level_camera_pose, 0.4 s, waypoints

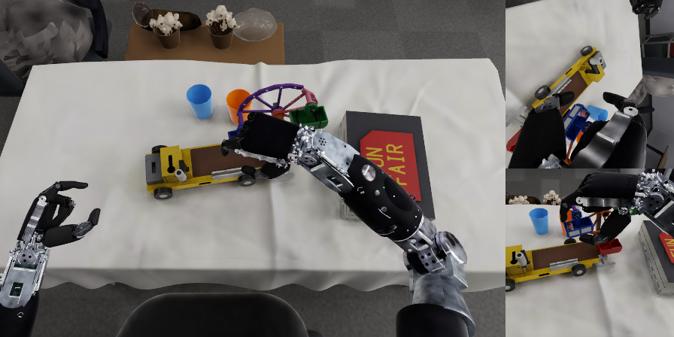R -31 548 267, -66 74 15, -67 -67 32, 39, tips 28 9 145, 17 71 142, 2 26 75, -14 30 76, -32 34 79. L -305 601 212, 89 -8 45, -45 -38 81, 43, tips -16 16 142, -6 82 138, 6 33 70, 22 35 69, 39 39 69. Camera 772, 0 91 42, 100 0 0
R492637317434574515433433532039t500500500i500500500m500500500r500500500l500500500 L424650303589492545455462581043t500500500i500500500m500500500r500500500l500500500

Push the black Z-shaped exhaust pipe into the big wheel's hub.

R485639319445582512421443524031t500503499i500498500 L417650300588488546453460579050
